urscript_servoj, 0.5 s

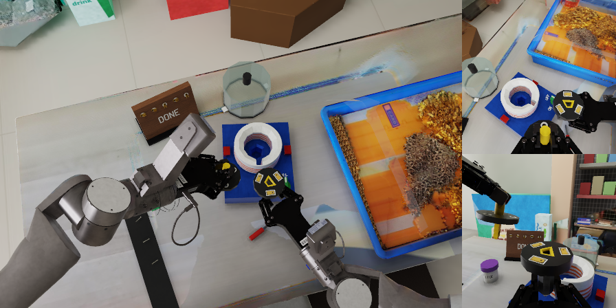R joints -9 52 -53 -118 17 -19 -44, 374 -120 146, 95 30 1, 30 -95 0, 20. L joints -84 47 88 -113 -84 36 -9, 406 -45 251, 20 -78 -59, -95 -30 9, 13. Camera 160 26 985, 34 -11 -93, -31 -95 0
servoj([-0.1617, 0.9055, -0.9335, -2.0592, 0.2955, -0.3341, -0.7708]) # right
rq_move(183) # right
servoj([-1.4647, 0.8199, 1.5380, -1.9673, -1.4587, 0.6320, -0.1621]) # left
rq_move(209) # left

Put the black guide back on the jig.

rq_move(255) # right
servoj([-1.3410, 0.8183, 1.4708, -2.1514, -1.4345, 0.5254, 0.0484]) # left
rq_move(255) # left
